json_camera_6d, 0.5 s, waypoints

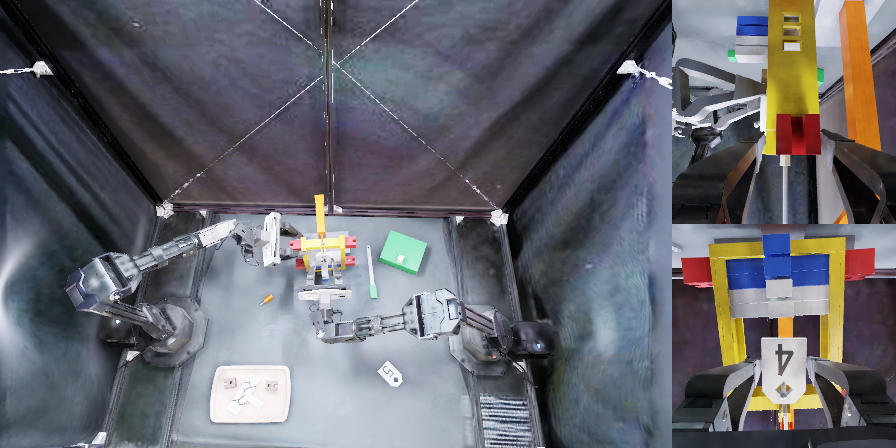R -36 112 1168, -6 -81 58, -100 4 -4, 44. L -98 61 1134, 77 25 59, -6 -89 45, 42. Camera 1236, 0 -45 -89
{"right": {"position": [-0.036, 0.112, 1.168], "rotation": [-0.011, 0.582, 0.813, -0.998, 0.039, -0.042], "gripper": 0.044}, "left": {"position": [-0.098, 0.061, 1.134], "rotation": [-0.639, 0.381, 0.668, -0.061, -0.891, 0.450], "gripper": 0.042}}

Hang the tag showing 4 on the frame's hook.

{"right": {"position": [-0.035, 0.116, 1.174], "rotation": [-0.001, 0.581, 0.814, -0.998, 0.046, -0.034], "gripper": 0.037}, "left": {"position": [-0.098, 0.061, 1.134], "rotation": [-0.639, 0.381, 0.668, -0.061, -0.891, 0.450], "gripper": 0.000}}
